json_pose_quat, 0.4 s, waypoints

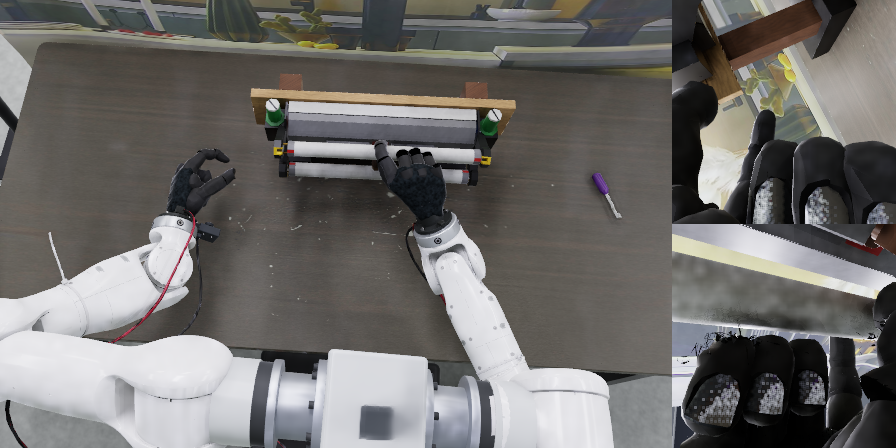R 452 -9 280, 62 72 -31, -39 -6 -92, 21, tips 7 -139 202, 7 -165 192, 2 -128 109, 15 -127 98, 24 -125 89. L 444 276 182, 53 -84 9, 79 45 -42, 34, tips -18 137 193, -9 175 188, -18 123 105, -6 123 92, 0 126 80. Camera -41 48 1253, 34 1 -94, 7 -100 1
{"right": {"position": [0.452, -0.009, 0.280], "rotation": [0.573, -0.715, 0.379, -0.130], "gripper": 0.021, "thumb": [0.007, -0.139, 0.202], "index": [0.007, -0.165, 0.192], "middle": [0.002, -0.128, 0.109], "ring": [0.015, -0.127, 0.098], "little": [0.024, -0.125, 0.089]}, "left": {"position": [0.444, 0.276, 0.182], "rotation": [0.553, 0.190, 0.648, -0.488], "gripper": 0.034, "thumb": [-0.018, 0.137, 0.193], "index": [-0.009, 0.175, 0.188], "middle": [-0.018, 0.123, 0.105], "ring": [-0.006, 0.123, 0.092], "little": [0.000, 0.126, 0.080]}}

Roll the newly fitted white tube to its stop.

{"right": {"position": [0.451, -0.007, 0.280], "rotation": [0.578, -0.713, 0.371, -0.141], "gripper": 0.000, "index": [0.007, -0.165, 0.193]}, "left": {"rotation": [0.551, 0.190, 0.648, -0.490], "gripper": 0.036, "thumb": [-0.017, 0.137, 0.193], "index": [-0.008, 0.174, 0.188], "ring": [-0.006, 0.123, 0.093]}}
